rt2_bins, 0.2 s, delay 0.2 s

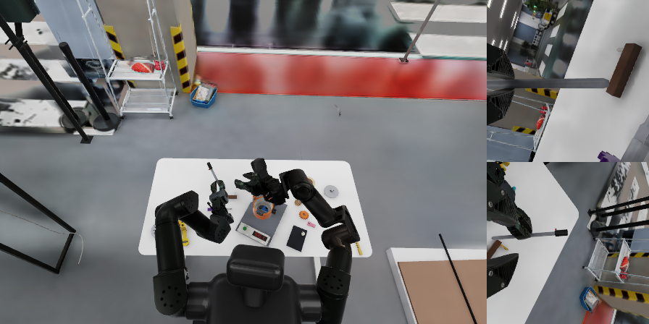R 515 45 349, 58 54 -61, 63 -77 -9, 40. L 611 167 146, 91 15 -39, -27 92 -30, 12. Camera -109 45 1399, 56 -1 -83, 2 -100 2

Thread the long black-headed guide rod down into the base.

0 128 128 128 128 128 128 150 115 113 136 140 110 110 255
